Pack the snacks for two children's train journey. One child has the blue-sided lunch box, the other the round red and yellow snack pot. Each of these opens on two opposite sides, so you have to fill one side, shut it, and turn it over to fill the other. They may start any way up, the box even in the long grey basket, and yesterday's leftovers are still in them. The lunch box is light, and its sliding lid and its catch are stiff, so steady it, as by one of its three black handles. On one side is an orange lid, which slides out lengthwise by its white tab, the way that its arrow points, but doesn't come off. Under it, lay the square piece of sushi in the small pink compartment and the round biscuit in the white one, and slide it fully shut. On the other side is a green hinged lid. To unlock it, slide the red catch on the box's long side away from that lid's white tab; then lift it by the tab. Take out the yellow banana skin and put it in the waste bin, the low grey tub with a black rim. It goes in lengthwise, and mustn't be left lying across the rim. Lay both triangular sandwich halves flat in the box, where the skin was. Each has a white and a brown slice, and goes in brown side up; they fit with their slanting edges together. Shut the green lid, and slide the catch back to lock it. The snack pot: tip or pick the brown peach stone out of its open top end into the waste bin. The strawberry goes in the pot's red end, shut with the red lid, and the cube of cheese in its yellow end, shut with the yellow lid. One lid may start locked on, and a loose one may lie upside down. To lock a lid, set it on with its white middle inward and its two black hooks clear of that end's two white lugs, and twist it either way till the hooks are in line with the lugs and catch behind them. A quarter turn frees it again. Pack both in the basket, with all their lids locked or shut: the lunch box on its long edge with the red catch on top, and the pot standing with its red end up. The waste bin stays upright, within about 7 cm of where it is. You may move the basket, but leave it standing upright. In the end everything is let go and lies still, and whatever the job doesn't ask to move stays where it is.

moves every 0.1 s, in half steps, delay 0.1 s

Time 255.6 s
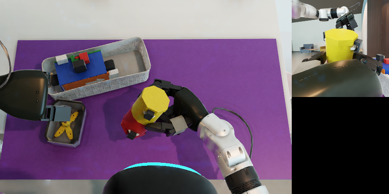C568 R494677315411459481477506597054e546675259 L446668314510597524596497471071e422626272

R505442486470500564490e497506482
R511446489470500564490e497506482
R518452493470500562490e497506482
R520458495472500560490e497504482
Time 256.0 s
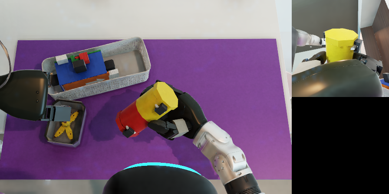C568 R496669314428431491476513596054e546676256 L446668314510597524596497471071e422626272

R522462496474502556490e497504484
R522468496476502552490e497504484
R522474498479502546490e497504486
R520480499483500537490e497502488
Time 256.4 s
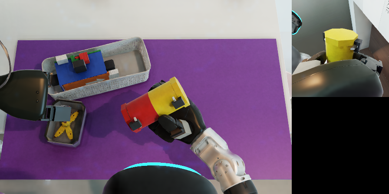C568 R501663314456410506473520594054e546676254 L446668314510597524596497471071e422626272

R514486497488498529490e497502490
R508492495491498521490e497502492
R502496496495498512490e498502496
R496498494498496506490
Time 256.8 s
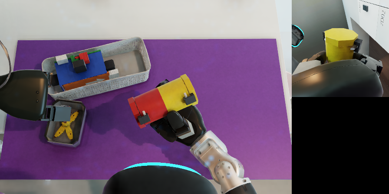C568 R504661314467406512472522594054e546676253 L446668314510597524596497471071e422626272

R493498492
R493500492
R496500494
R496500494
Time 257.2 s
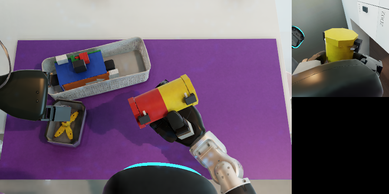C568 R503661314468406511471521593054e546676252 L446668314510597524596497471071e422626272

R498500496
hold
hold
hold
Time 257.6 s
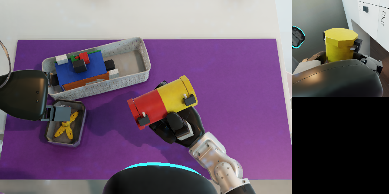C568 R503661314468406511470521593054e546676252 L446668314510597524596497471071e422626272

hold
L516498495490490477505
L532494492481478455505
L545490491473470436505
L552484492473470432505
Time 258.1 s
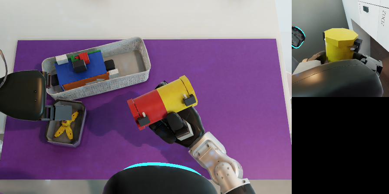C568 R503661314468406511470521593054e546676252 L450669312526595516596477482071e421628271

L552482492473470430505
L550482493473470430505
L552482492473470430506
L552482492473470430506
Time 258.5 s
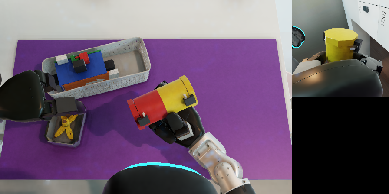C568 R503661314468406511470521593054e546676252 L456668310555583508583444504072e421632270

L552482492473470430506
L552484494473468430505
L550482495473466430506
L548482495473466432505e498546474
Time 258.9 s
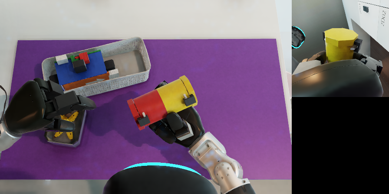C568 R503661314468406511470521593054e546676252 L465667307582556509552420529073e420638267

L546484493471468432506e502552474
L546480495475468432505
L546478497477468433506
L546484493473468434505
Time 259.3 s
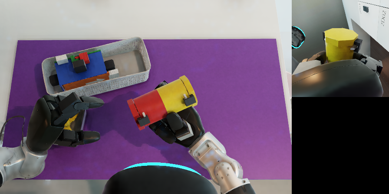C568 R503661314468406511470521593054e546676252 L474665305596518521504415552074e421648262

L545488489471470434506
L547490485469470434505e539584453
L531492488481482457505e529560460
L514488497495492482505
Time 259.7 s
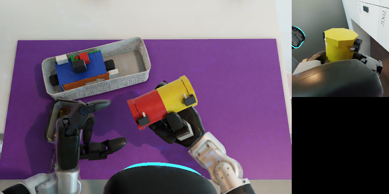C568 R503661314468406511470521593054e546676252 L481665303591488539464432564075e425658258

L502488500
L506494496
L506494494
L506494494
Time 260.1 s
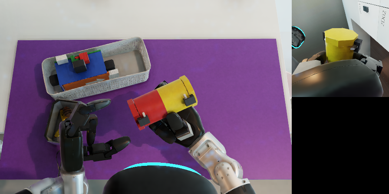C568 R503661314468406511470521593054e546676252 L481664304591488539464431562076e426661256

L504496496
hold
hold
hold
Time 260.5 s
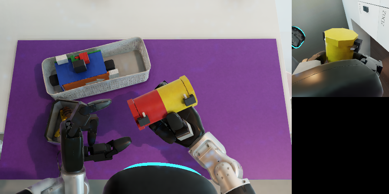C568 R503661314468406511470521593054e546676252 L481663304591487539464431562076e427661256

L520498505502498498500
L539494511
L547492515504498500500
L543494513504500502500e532534500
L531498508e528528492
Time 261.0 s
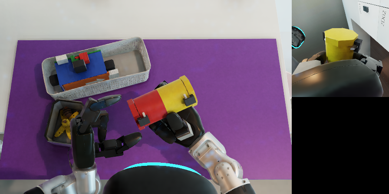C568 R503661314468406511470521593054e546676252 L487662306591485539462431562076e430664257

L517496507
L506498506
L504500502
L502498502504500500460
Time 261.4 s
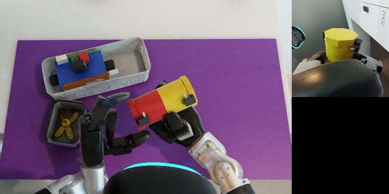C568 R503661314468406511470521593054e546676252 L490662307591485539462431561076e433667256

L502498502504500500460
L502496502502500500460
L502496500502500500460
L502496500502500500460
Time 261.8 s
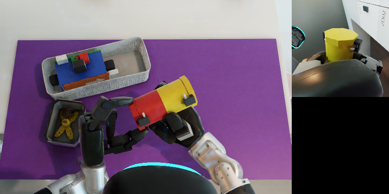C568 R503661314468406511470521593054e546677252 L490662307591485539462430561055e433667256

L500498500502500500460
hold
hold
hold
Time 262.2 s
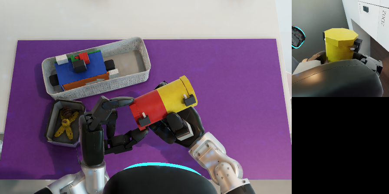C568 R503661314468406511470521593054e546677252 L490662307591485539462430560055e433668256

hold
R500500500500500500525
R500500500500500500525
R500500500500500500522
R500500502498502500514
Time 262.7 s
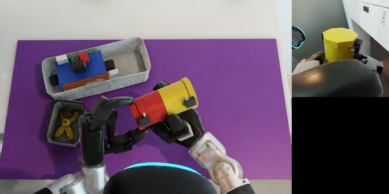C568 R503661314468406511470521593065e545677252 L490662307591485539462430560055e433668256

R500500502498502500509
R500502502498502500507
R500502500500500498506
R500504500500500498505
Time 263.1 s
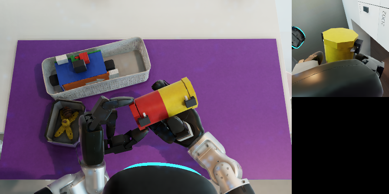C568 R503660314469406511470521593069e545677252 L490662307591485539462430560055e433668256

R500504500500500498505
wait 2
R508524497
R516548495
R522566492 L477460490497502514490
R521570490 L454420477492502529490
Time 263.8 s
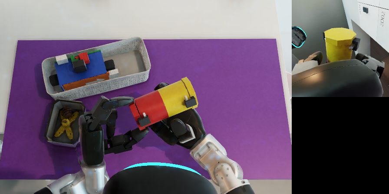C568 R506667313469406511470521593070e545677252 L489661306591487539464429560055e430663256

R514546493 L449404490487504543490
R504522496 L461408509485506545490
R498504498 L473438542484506555490e463372519
L478460564480504562490e484390525
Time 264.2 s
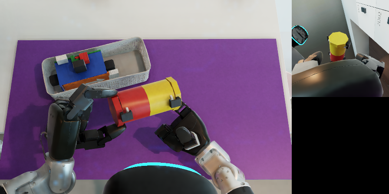C568 R508673312468406512471522593070e545677253 L481647306592520535491427567055e419644256

L482478587480502566490
L481488600481502571490
L475500608477498574490
L470514610473494578490
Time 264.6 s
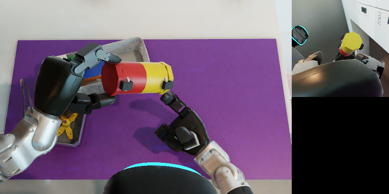C568 R507672312468406512470521593070e545677253 L481641321578557526524435572055e420633265

L467528609471492578490
L465532609473492578490
L471548600475492572490
L478560594479492568490
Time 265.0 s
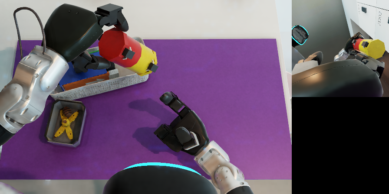C568 R507672312468406511470521593070e545677253 L481645337546588514550461577055e427634281

L494584581482492559490
L505596574486492553490
L515608565489494549490
L518610563491496547490
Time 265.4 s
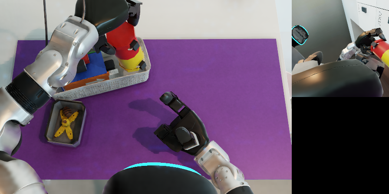C568 R507672312468406511470521593070e545677253 L485662348515599503560488579055e440635292

L503566546498494530490
L488522529501492516490
L482510507498494506490
L488508503496496504490
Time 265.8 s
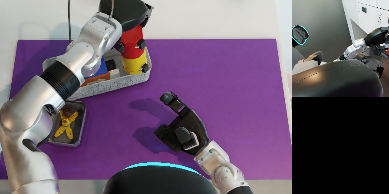C568 R507672312468406511470521593070e545677253 L487670354503600504560495580056e448637297

L490506501
L490506501
L494506498
L494504500
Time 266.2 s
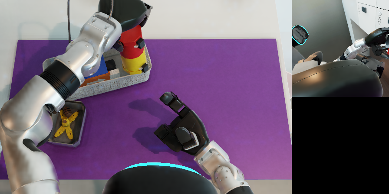C568 R507672312468406511470521593070e545677253 L486670354503600504560495580056e448636297

L496504498
L496502498
L498502498
hold
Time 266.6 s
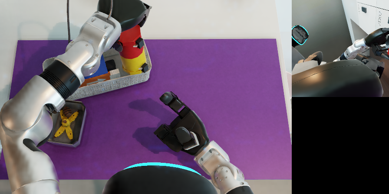C568 R507672312468406511470521593070e545677253 L486670354502600503559496581056e448637297

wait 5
L500502500510496505490
L500502502521490513490
L502502502531488518490
L504504502533488520490
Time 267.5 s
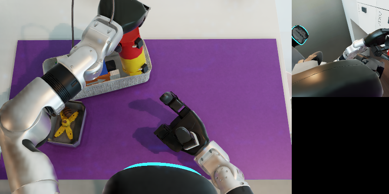C568 R507672312468406511470521593070e545677253 L485670354495599512555493583056e448637297

L506504502523494512490
L506502500510498505490
L510518499
L512532499
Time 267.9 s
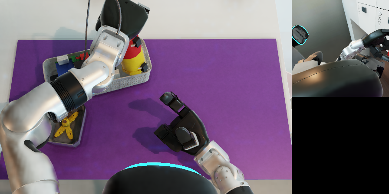C568 R507672312468406511470521593070e545677253 L484671355489597521552488584056e448639296

L510544499
L512554495
L517558489496506498490
L514528505506504498490
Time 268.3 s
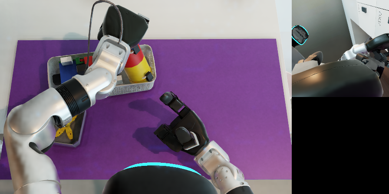C568 R507672312468406511470521593070e545677253 L485683352488598515554494584056e449643296

L505498518514500497490
L505496516512500497490
L507494510508502497490
L509494507508502497490
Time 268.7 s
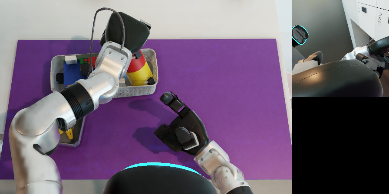C568 R507672312468406511470521593070e545677253 L485684353488598518553491584056e450645296

L510494505506502498523
L510492505506502498523
L510494505506502498519
L507484510508502497512
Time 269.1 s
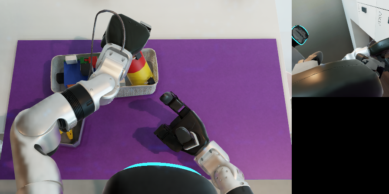C568 R507672312468406511470521593071e545677253 L485686353488598517553492584064e450645295

L505482512508502497509
L503484510506500498507
L501488508504500498506
L500492504504500498506
